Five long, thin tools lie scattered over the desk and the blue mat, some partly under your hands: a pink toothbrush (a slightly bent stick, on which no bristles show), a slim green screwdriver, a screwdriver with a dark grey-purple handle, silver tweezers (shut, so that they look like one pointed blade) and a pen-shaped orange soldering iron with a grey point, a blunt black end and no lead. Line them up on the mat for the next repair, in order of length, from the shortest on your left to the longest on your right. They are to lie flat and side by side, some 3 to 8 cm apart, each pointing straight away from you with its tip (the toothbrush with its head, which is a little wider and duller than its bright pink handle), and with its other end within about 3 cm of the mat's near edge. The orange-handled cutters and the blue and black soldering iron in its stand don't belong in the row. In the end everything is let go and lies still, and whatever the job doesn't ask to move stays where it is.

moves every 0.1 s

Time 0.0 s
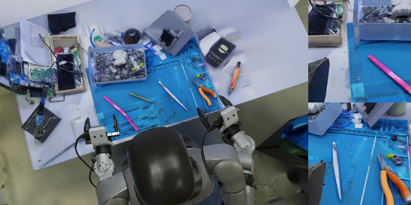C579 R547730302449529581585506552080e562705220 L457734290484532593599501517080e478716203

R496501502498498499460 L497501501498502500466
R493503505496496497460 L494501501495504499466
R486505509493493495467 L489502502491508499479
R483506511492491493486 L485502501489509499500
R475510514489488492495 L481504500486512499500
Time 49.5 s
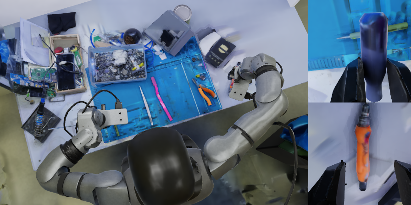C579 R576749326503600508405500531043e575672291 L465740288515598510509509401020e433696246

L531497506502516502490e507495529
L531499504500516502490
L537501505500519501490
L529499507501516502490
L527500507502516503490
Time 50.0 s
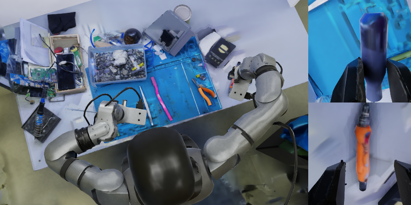C579 R576749326503600508405500531043e575672291 L478738291515598509485511402020e438695259

L532500510503519503490e517491529
L527499509503516502490e513489525
L525502506502516502490
L531504506501519501490
L540503512503524501490
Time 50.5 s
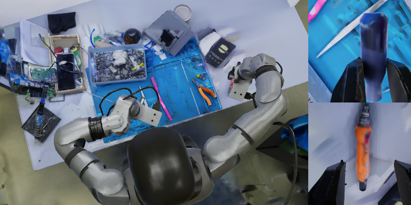C579 R576749326503600508405500531043e575672291 L491738295516598508460514409020e445693269

L540503512504525501490
L538505512504525501490
L539506512504525501490e528493520
L539508512504525500490e529493519
L538510510503525500490
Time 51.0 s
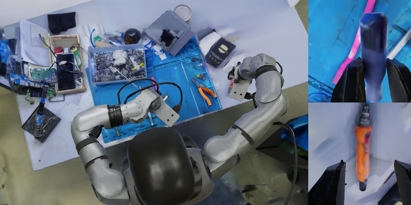C579 R576749326503600508405500531043e575672291 L508741300518598507431518430020e457692278

L538513508502525500490
L538513509503524500490
L535515508502523499490
L530517508502521498490
L518512506502514499490
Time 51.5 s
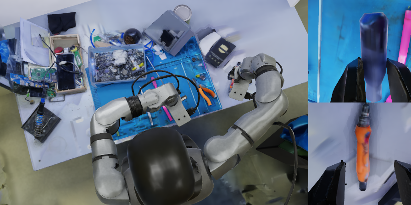C579 R576749326503600508405500531043e575672291 L522748303522598501413520455020e470693281

L513513504500512498490
L512515503500511498490
L513515501499510497490
L508514500499508498490
L505513499498506498490
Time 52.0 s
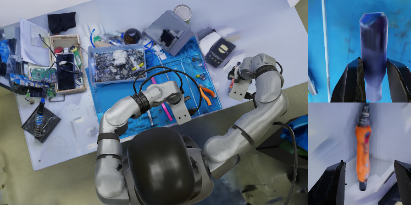C579 R576749326503600508405500531043e575672291 L526754304526597497409523464020e476695281

L503512499498505498490
L504510498499505498490
L503507499499504499490
L504507498499504499490
L503507498499503499490
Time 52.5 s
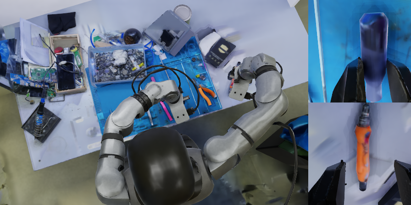C579 R576749326503600508405500531043e575672291 L526758305528596493409525466020e480697280

L502508498499503499490
L502505499500503500519
L503502498500503500519
L502501498501503501514
L502501498501503501500
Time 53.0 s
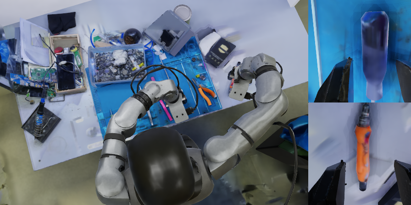C579 R576749326503600508405500531043e575672291 L526759305530595492409526466037e482697280

L502501498501503502500
L502501497501503502500
L501501498
L501501498
hold
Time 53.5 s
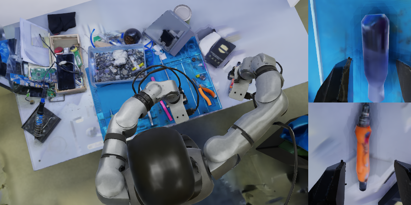C579 R576749326503600508405500531043e575673292 L527760304529595492408525469037e482697280

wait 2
R502508501 L500494499
R504515503 L500487499
R505522504 L503475499
R506523504 L505465502
R505521503 L502470500
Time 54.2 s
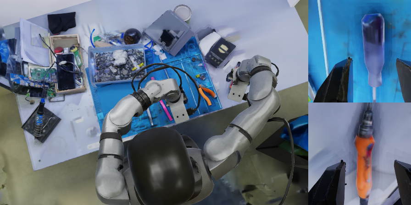C579 R577756326501600507405499531043e573678294 L526754304526596492407523470037e479695281

R504518503 L500477498
R504512503 L487482495
R503508502 L476481492500499498500
R503505501 L472481490
R503504499499499499466 L474483487500500498500
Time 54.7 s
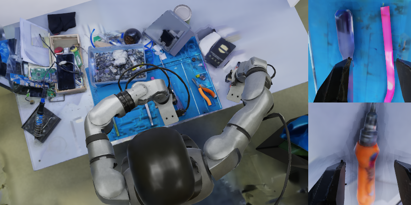C579 R577761327501600508405499531037e570683295 L515747301526596492408522468038e464691281

R502503500499499499466 L471486487
R503501499499499499478 L468488487500499498500
R502501498500500499490 L482491491
R502501498500500499490 L483491491
R501501498500500499490 L477491491501500498500
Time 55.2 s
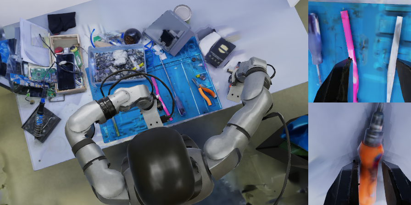C579 R577762327501600509405499531020e570683295 L502745295526596491408521466038e451689275

L466490490
L467490489501500498500e472496477
L467490489e474496475
L466490490501500499500
R502495499 L465489491
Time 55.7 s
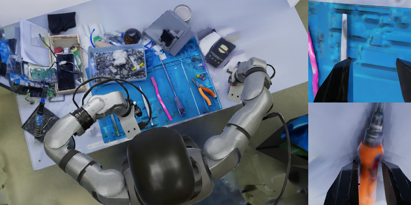C579 R577762327502600509405499530020e570683295 L486743290525596490409520464038e440687266

R501490499 L465491490
R500485500 L465491489502500498500
R498476503 L464492490
R496471503 L463492490502500499500
R495471503 L468493492
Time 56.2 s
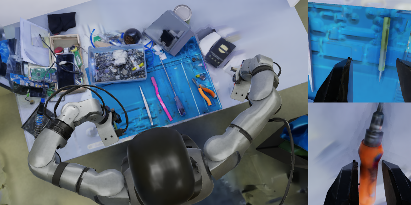C579 R579753326505600508405502531020e573677293 L468740284525596491409520463038e432681254

R493483502 L469493492501500500500
R494492502 L471493493
R495497503 L474494494
R496497505 L478495496501499499500
R496497505 L482496497
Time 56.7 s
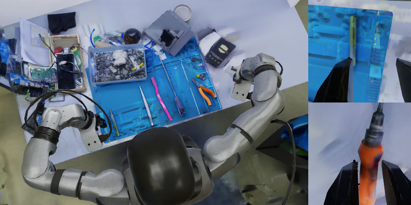C579 R579751326504600507405502530020e574674293 L457739280525596490409520464038e430678248

R496496505 L484496498
R496497505 L486496499
R497498503 L490496500
L491497501
L492497500501498500500
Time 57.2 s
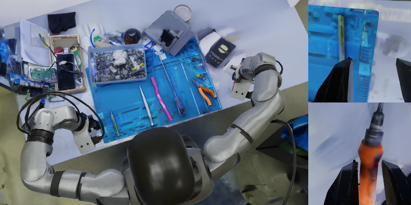C579 R578750327503600508405500530020e574674293 L452738278525596490409520464038e430678247

L491497500
L491497500
L492497500
L494497501
L497497502
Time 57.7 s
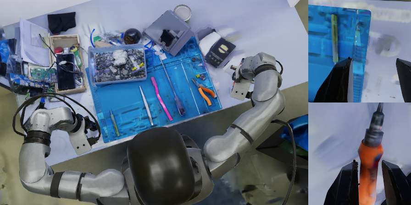C579 R578750327503600508405500530020e574674293 L450738277525596490409520463038e430677246

L498498503
L498498503
L498498503
L499498502
hold
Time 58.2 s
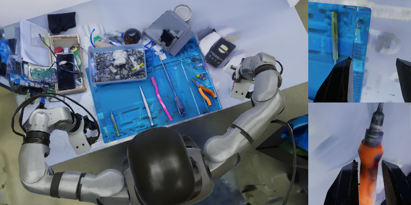C579 R578750327503600508405500530020e574674293 L449737278525596491409520463038e430677246

hold
hold
R497500500499503500490
R495500501498507501490
R490500501498512501490
R486500501497515502490
